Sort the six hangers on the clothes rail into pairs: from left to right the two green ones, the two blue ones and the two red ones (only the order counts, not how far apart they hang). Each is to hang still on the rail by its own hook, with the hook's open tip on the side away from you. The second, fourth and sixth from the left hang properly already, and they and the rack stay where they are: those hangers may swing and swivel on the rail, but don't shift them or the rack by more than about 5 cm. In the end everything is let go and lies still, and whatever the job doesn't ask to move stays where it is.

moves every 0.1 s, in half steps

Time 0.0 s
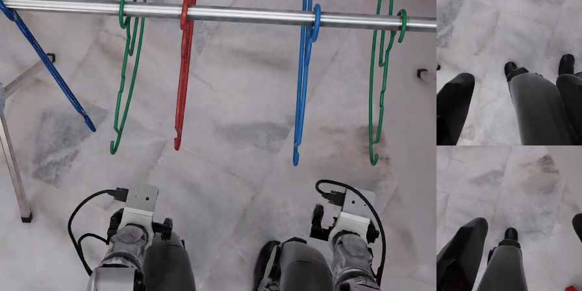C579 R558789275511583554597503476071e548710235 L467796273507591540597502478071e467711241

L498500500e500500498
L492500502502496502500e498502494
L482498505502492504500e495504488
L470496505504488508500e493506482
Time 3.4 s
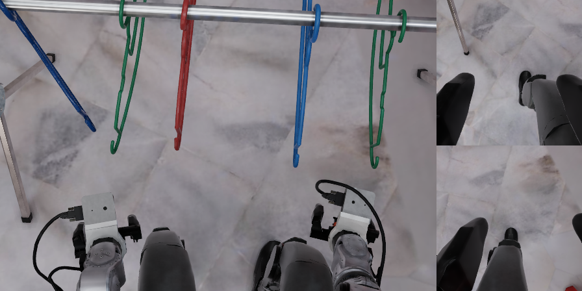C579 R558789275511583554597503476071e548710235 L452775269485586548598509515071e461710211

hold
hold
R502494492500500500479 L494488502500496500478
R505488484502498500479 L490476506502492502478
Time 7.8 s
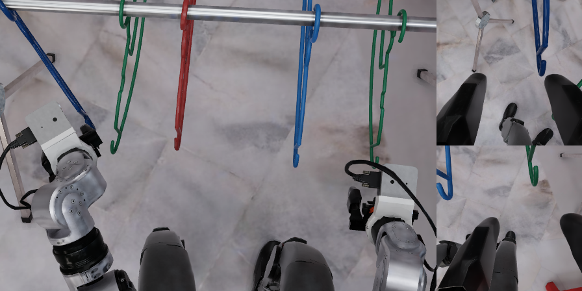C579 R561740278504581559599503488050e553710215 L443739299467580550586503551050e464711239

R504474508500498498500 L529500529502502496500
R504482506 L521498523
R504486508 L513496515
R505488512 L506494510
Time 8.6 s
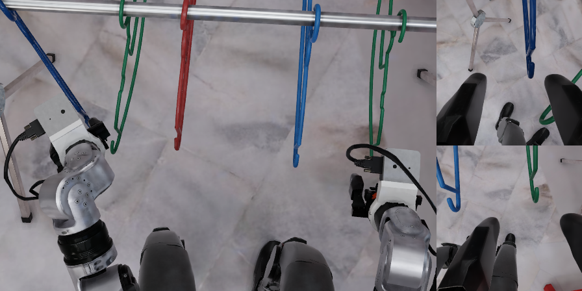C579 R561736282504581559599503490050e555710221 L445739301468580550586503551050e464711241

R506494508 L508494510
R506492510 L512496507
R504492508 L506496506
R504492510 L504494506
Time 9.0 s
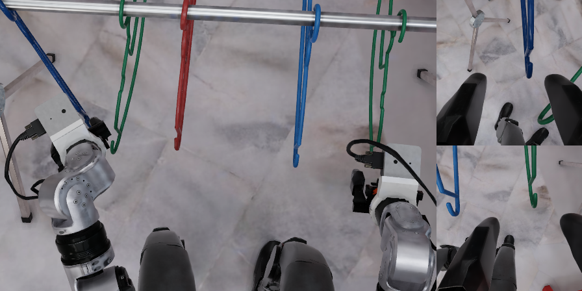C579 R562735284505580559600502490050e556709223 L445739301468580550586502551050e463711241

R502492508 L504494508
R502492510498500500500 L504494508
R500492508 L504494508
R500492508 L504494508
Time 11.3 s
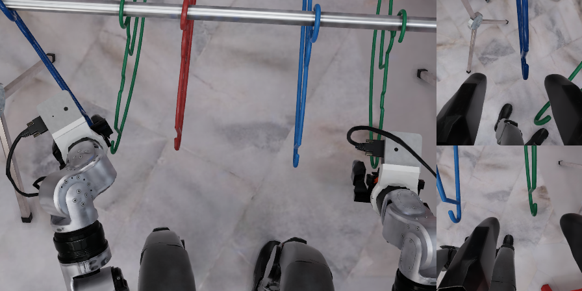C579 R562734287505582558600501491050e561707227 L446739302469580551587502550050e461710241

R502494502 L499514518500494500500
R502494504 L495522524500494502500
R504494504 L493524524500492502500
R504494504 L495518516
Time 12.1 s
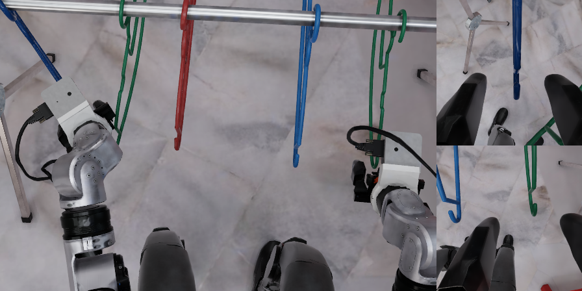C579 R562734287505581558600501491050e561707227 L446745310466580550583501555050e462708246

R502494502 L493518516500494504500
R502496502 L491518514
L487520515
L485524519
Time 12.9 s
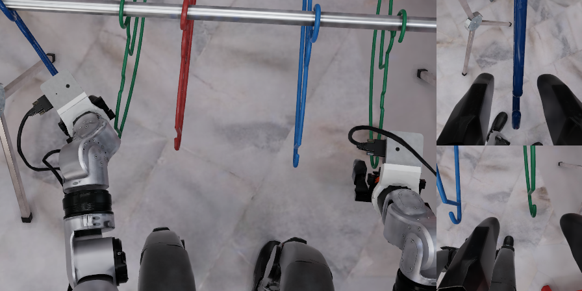C579 R562733287505581558600501490050e561707227 L443753314465580549582502557027e461706251

L496498502502502502463
L498494504502502502482
L498496502500500502493
L498496502500500502493
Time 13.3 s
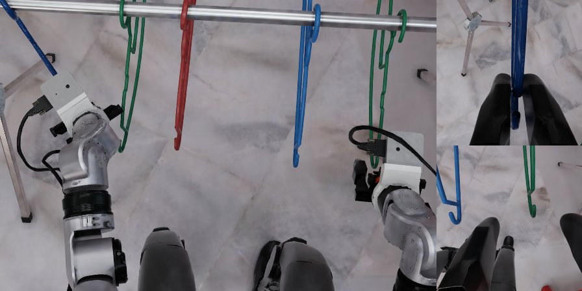C579 R562733287505581559600501490050e561707227 L443753314465580549582501557007e461706250

L498496502502500502493
L492486498502506502493
L488476495502512502493
L486470493502516502493
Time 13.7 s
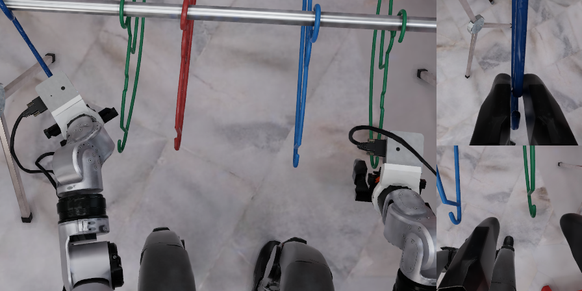C579 R562733287505581559600501490050e561707227 L441751313465579550584503554007e459706249

L490472496502516500493
L492474490502514498493
L495476482502514498493
L495476478502514498493
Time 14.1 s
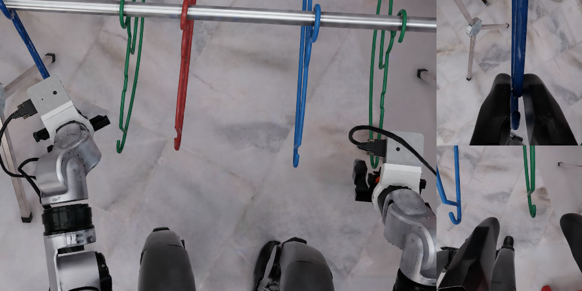C579 R562733287505581559600501490050e561707227 L439748310470580552588503547007e455706245

L493472478502514500493
L493478486502510500493
L495484484502510498493
L493486484504510498493
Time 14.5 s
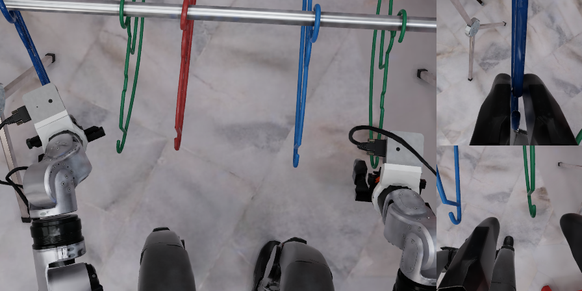C579 R562733287505581559600501490050e561707227 L438745306474580554592503540007e452707242

L491486480504510500493
L491488480502508500493
L491490482502508500493
L489490482502506498493
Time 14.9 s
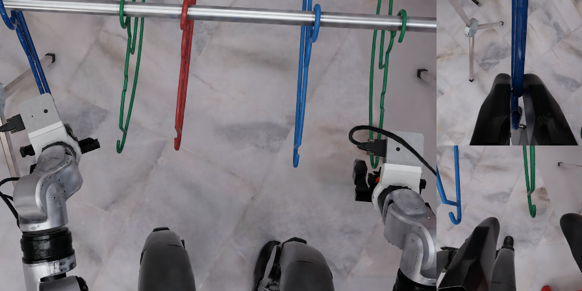C579 R562733287505581559600501490050e561707227 L437744303477580555594503535007e450707238

L491492488
L492494490502502498493
L489496488502502500493
L487496487502504500493
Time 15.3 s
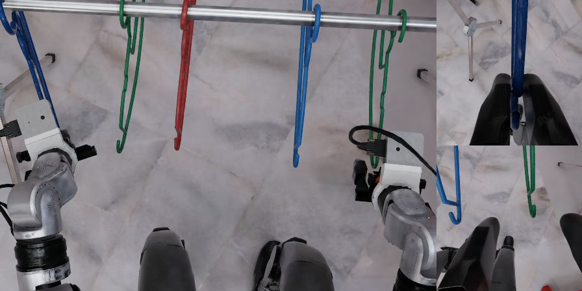C579 R562733287505581559600501490050e561707227 L437744300480580556595502532007e448706235

L489494488
L490494490502502500493
L492494490
L488494491502502502493
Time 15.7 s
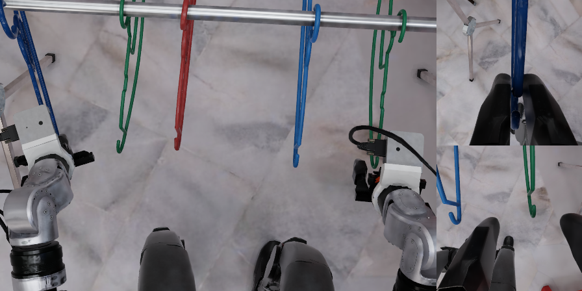C579 R562733287505581559600501490050e561707227 L436744299481580556596502530007e447706233

L488496491
L488496491502502500493
L490496492
L488494491502502500493
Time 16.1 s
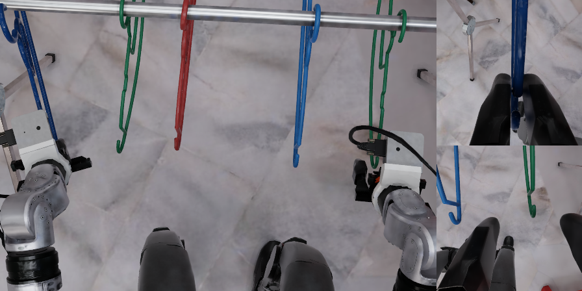C579 R562733287505581559600501490050e561707227 L436744297483581556596502527007e446705231

L490494490
L488494491502502502493
L488494493
L486494493
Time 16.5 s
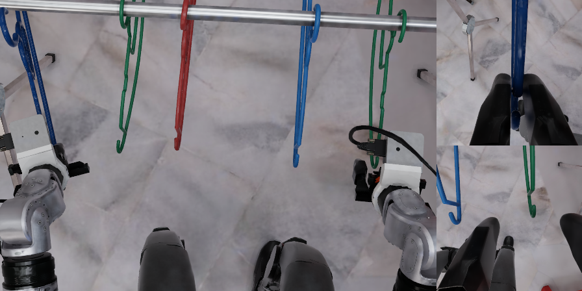C579 R562733287505581559600501490050e561707227 L435744295484581557597502525007e445705230

L490494496
L490494498
L490494500
L488494499
L488494499
L490494500
L490494500
L490494500
L490494500
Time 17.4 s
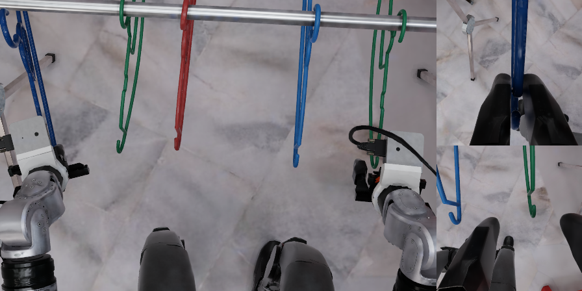C579 R562733287505581559600501490050e561707227 L435744295484581557597502525007e444705229

L490494500
L492496500
L492496498
L492496498
L492496500
L492496500
L492498500
L492496500
L492498498
L492498498
L492498498
L496508492498500500493
L499516486496500500493
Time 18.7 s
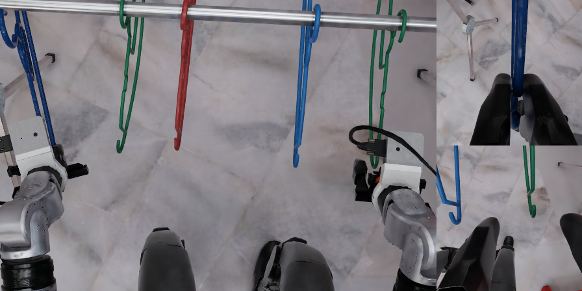C579 R562733287505581559600501490050e561707227 L435744295484581557597501525007e444705229

L503524480494502500493
L503528480492502500493
L503528480492502500493
L503530480492500500493
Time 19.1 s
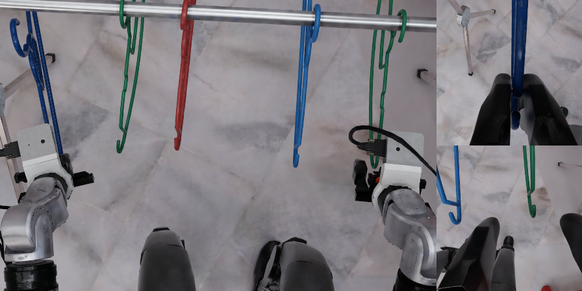C579 R562733287505581559600501490050e561707227 L437749292487583554597501522007e445705227

L503530478492500502493
L501526480492500502493
L501524480492500502493
L503526480492500500493
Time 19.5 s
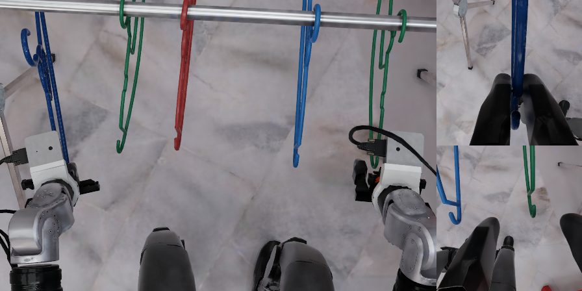C579 R562733287505581559600501490050e561707227 L439753289487586550598502521007e445706226

L505530478492502500493
L505530478490502502493
L505530478490502502493
L505530478490502502493
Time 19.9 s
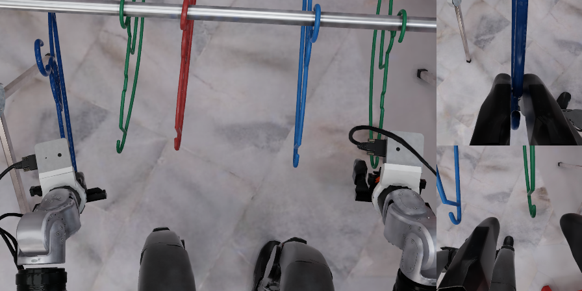C579 R562733287505581559600501490050e561707227 L441757286489588546598503519007e446706226

L505530478492502500493
L503526480492500500493
L505526480492502500493
L507528478492502502493
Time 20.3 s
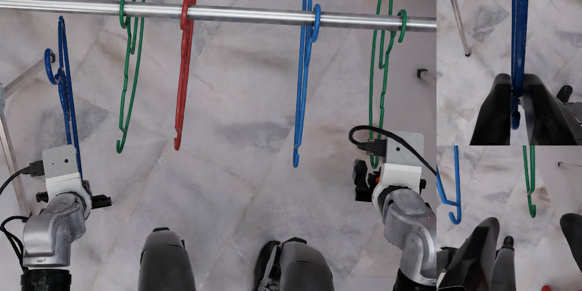C579 R562733287505581559600501490050e561707227 L443762283490590542598503517007e447707225

L509528478490502502493
L509530478490502502493
L507530478490504502493
L509530478490504502493
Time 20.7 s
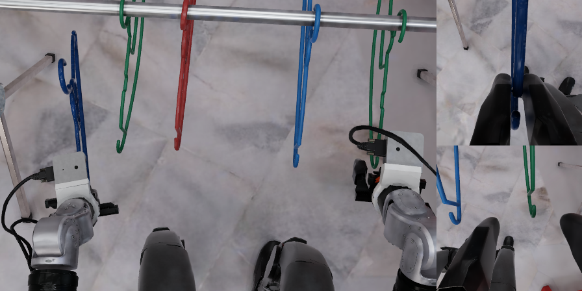C579 R562733287505581559600501490050e561707227 L445766280490592538599504515007e448707225

L509528478490504500493
L509526480492502500493
L509524482492504502493
L513524481492504502493
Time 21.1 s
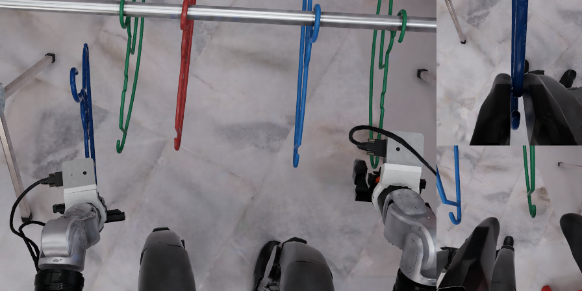C579 R562733287505581559600501490050e561707227 L448770277492594533599504512007e449708225

L515526479490504502493
L515528479490504500493
L515528479490506500493
L515528479490506502493
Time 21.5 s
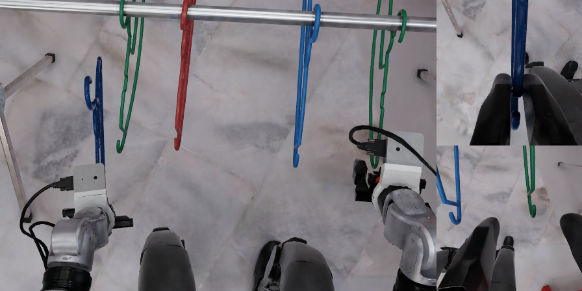C579 R562733287505581559600501490050e561707227 L451774274493596529599505509007e451709226

L517528479490506502493
L513524481492504502493
L515520483492506502493
L521520485492506500493
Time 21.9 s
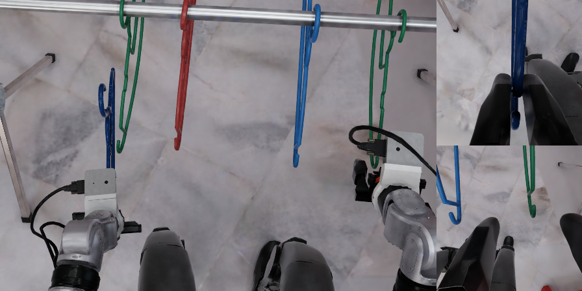C579 R562733287505581559600501490050e561707227 L454777272494597525600505506007e453710227

L525520485492508500493
L525522483492508502493
L525520485492508502493
L525520487492508502493
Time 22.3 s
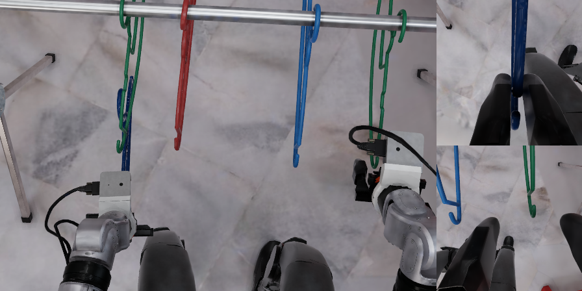C579 R562733287505581559600501490050e561707227 L459780271495598522600504501007e455711228

L525520485492508502493
L521518485492508502493
L524514489494508502493
L526510491494508502493
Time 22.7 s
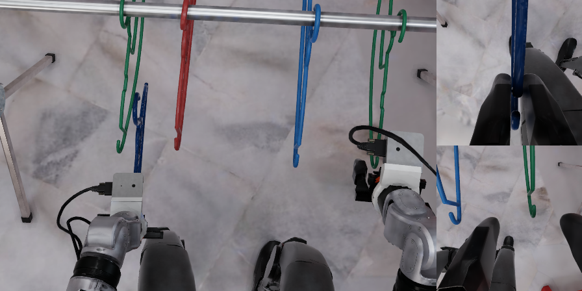C579 R562733287505581559600501490050e561707227 L464782270496598519600504497007e457711230

L532508493494510502493
L532508493494510502493
L532508491494510502493
L532510491496510502493
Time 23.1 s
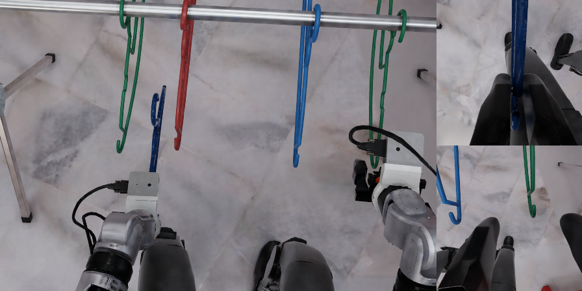C579 R562733287505581559600501490050e561707227 L470783270497599517600504492007e460712231

L532508493496512502493
L528508493496510502493
L528502497498510502493
L530498497498510500493
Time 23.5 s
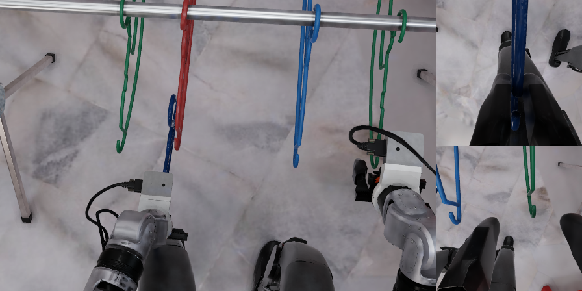C579 R562733287505581559600501490050e561707227 L474784270498599516599504487007e463712233

L532492499500510500493
L534490503502510500493
L536490504504510500493
L534492503502510500493
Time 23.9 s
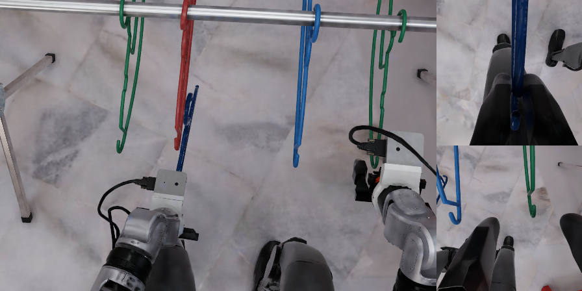C579 R562733287505581559600501490050e561707227 L480782270500598517598503483007e465713233

L534490503502510500493
L530492503502508500493
L526486505504508500493
L522480507506506500493
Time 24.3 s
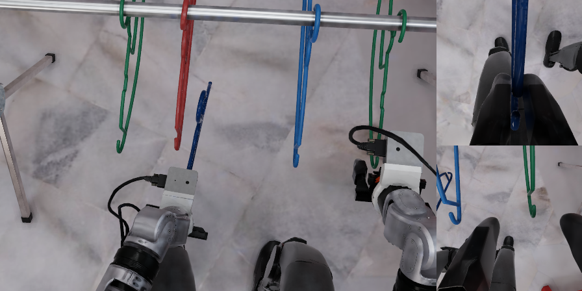C579 R562733287505581559600501490050e561707227 L483780272500598519598504479007e466713233

L525474511508506498493
L526474509508506496493
L526474507508506496493
L526474507508506496493
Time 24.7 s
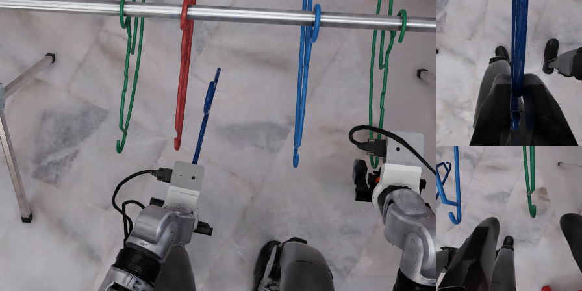C579 R562733287505581559600501490050e561707227 L486776275502597525597504477007e466713232

L528474507508506496493
L526478505506504496493
L522476503506504496493
L520474503506504496493
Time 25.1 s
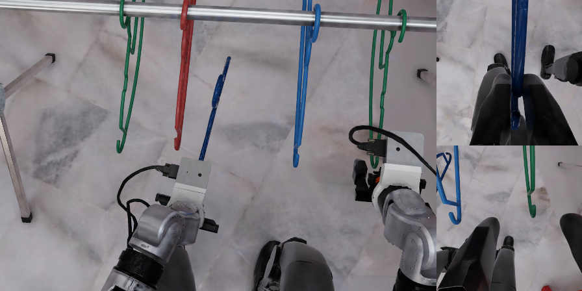C579 R562733287505581559600501490050e561707227 L489771277504596529597504475007e467713232

L518470507508502494493
L518470507510502494493
L520470507510502494493
L518468509510504496493
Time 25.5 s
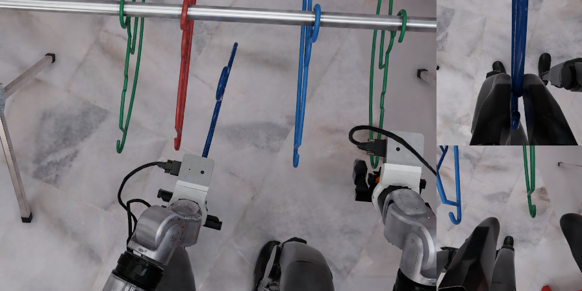C579 R562733287505581559600501490050e561707227 L490766279506593535597503474007e467713230

L518468509508504496493
L518474505506502496493
L516474505508502496493
L516470507508502494493
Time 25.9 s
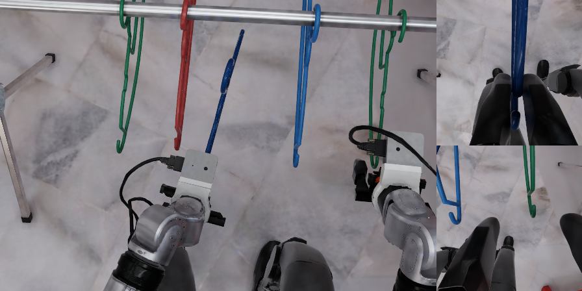C579 R562733287505581559600501490050e561707227 L492762281508591540596503474007e467713230

L514468507510502494493
L514468507510502494493
L516466509510502494493
L514466509508502494493
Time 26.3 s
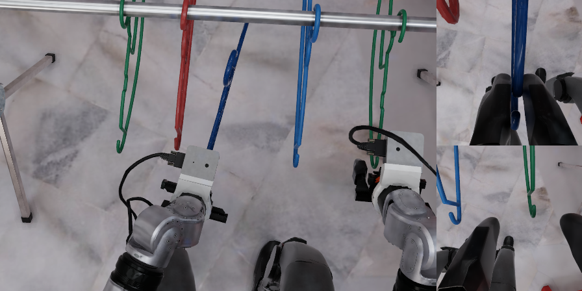C579 R562733287505581559600501490050e561707227 L493756283511589545596502473007e467713230

L514468507508502496493
L514470507508502496493
L514470509510502494493
L514468509510502494493
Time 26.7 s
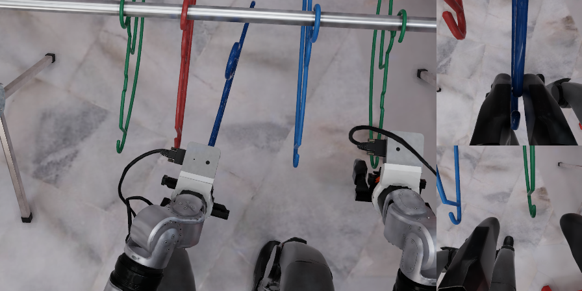C579 R562733287505581559600501490050e561707227 L494751285513586549596502473007e468713230

L515466511510500494493
L515466511510500494493
L513464511510502494493
L513464511510502496493
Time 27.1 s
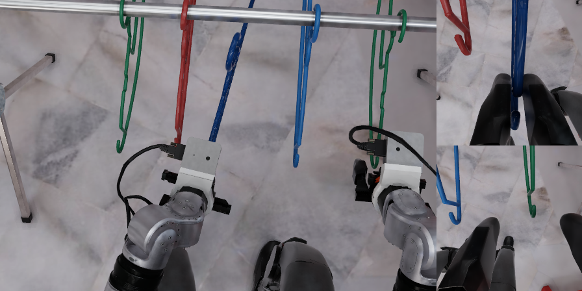C579 R562733287505581559600501490050e561707227 L495746287514583554596501473007e468713231

L515464511510502496493
L514470509508502494493e496498510
L510482504504502496493e490498508
L512490499
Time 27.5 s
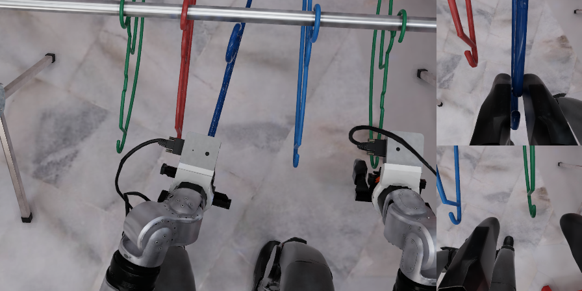C579 R562733287505581559600501490050e561707227 L495742289515580558596501473007e468713232

L514496497
L510500498
L508500498
L508500498
